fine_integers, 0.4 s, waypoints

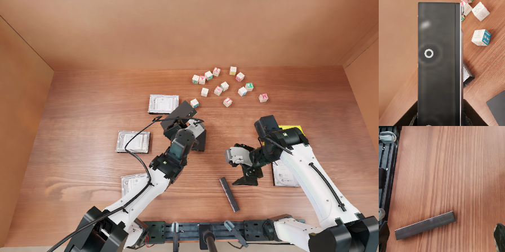R 201 -97 174, -19 60 -77, 98 5 -20, 91. L 383 89 180, 90 -1 -43, -36 -56 -75, 26. Camera 74 56 881, 38 0 -92, -1 -100 0
20057,-9748,17389,-17848,-17501,-4005,9063,38346,8883,18025,-20331,10801,-12964,2560

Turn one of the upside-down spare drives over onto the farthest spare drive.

20057,-9748,17389,-17848,-17501,-4005,9100,40874,10071,18949,-24059,4362,-15568,0
